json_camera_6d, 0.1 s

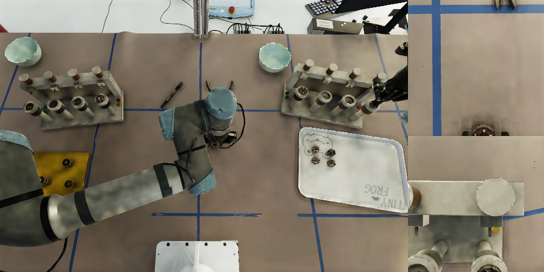R 578 -114 740, 0 35 94, 98 20 -8, 0. L 41 27 823, 0 35 94, 100 1 0, 39. Camera 802, 0 -35 -93
{"right": {"position": [0.578, -0.114, 0.740], "rotation": [0.216, -0.915, 0.342, 0.976, 0.202, -0.076], "gripper": 0.000}, "left": {"position": [0.041, 0.027, 0.823], "rotation": [0.011, -0.935, 0.353, 1.000, 0.012, -0.001], "gripper": 0.039}}

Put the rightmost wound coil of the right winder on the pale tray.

{"right": {"position": [0.578, -0.114, 0.740], "rotation": [0.216, -0.915, 0.342, 0.976, 0.202, -0.077], "gripper": 0.039}, "left": {"position": [0.040, 0.026, 0.818], "rotation": [0.011, -0.935, 0.353, 1.000, 0.012, 0.000], "gripper": 0.039}}
